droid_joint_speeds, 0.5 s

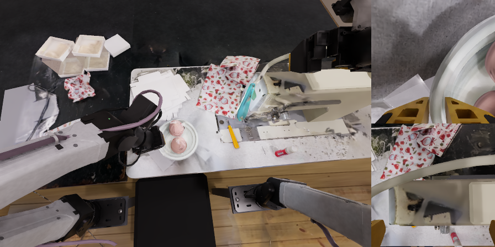R joints -13 78 98 -84 -6 -10, 277 -314 321, 47 0 -88, -1 -100 -1, 94. L joints -41 84 42 -31 8 -53, 201 67 46, 13 -29 -95, 17 -94 31, 13. Camera 53 3 568, 38 -7 -92, -8 -100 4

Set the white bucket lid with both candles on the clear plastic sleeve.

[0.00, 0.00, 0.00, 0.00, 0.00, 0.00, 0.00, -0.01, 0.09, -0.03, 0.12, 0.00, -0.01, 1.00]
